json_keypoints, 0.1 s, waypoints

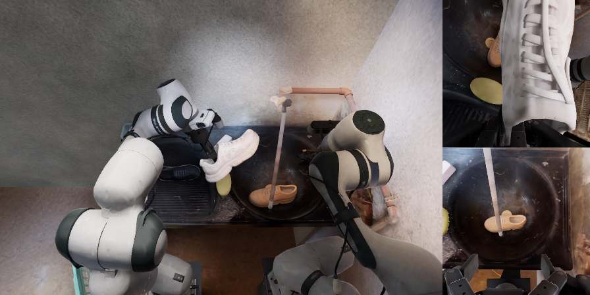R 297 -306 305, 23 0 -97, -4 -100 -1, 89. L 390 44 224, -30 -42 -86, -83 -33 45, 13. Camera -132 36 1102, 55 -2 -84, -5 -100 -1
{"right": {"points": [269.3, -305.6, 421.6, 299.2, -251.3, 305.3, 294.6, -360.4, 304.4]}, "left": {"points": [426.4, 93.8, 326.8, 376.2, 38.5, 231.4, 404.0, 49.4, 216.3]}}

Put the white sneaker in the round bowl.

{"right": {"points": [241.1, -335.6, 413.2, 281.6, -280.5, 300.5, 279.4, -389.7, 299.2]}, "left": {"points": [424.6, 44.2, 323.6, 389.5, 0.1, 217.2, 407.1, 6.9, 210.5]}}
